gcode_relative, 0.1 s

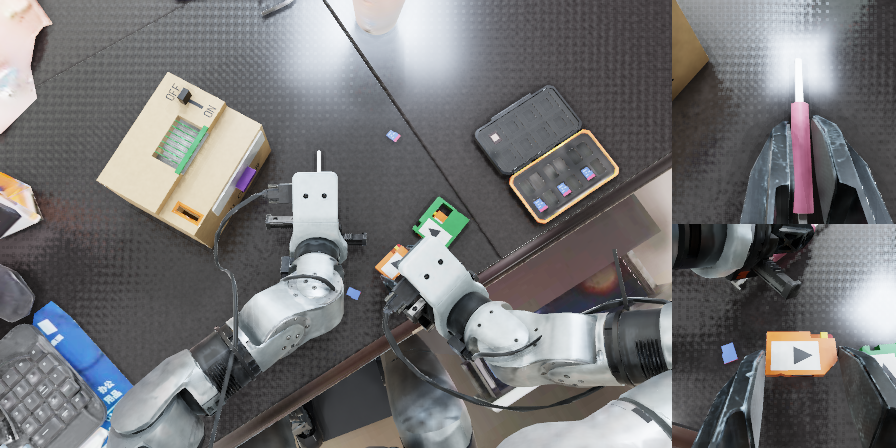R 202 -140 52, 69 32 -65, 42 -91 0, 39. L 328 -85 12, 76 -28 -58, -34 -94 0, 10. Camera 142 -47 720, 19 -6 -98, -35 -94 -1

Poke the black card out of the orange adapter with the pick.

T1 G91 G1 X0.0 Y0.0 Z0.0 A0.0 B0.0 C0.0 S0.0
T2 G91 G1 X0.1 Y-0.1 Z0.4 A0.0 B0.0 C0.0 S0.0
